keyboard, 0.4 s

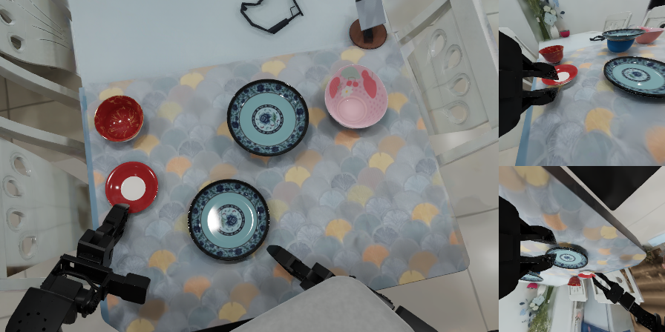R 55 1038 77, -63 59 50, -46 -81 37, 23. L -271 1064 169, 20 68 70, -24 73 -64, 18. Camera 1091, 0 97 25, 100 0 0

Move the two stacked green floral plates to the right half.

R> a29 f28 w18 L> a10 r56 s17
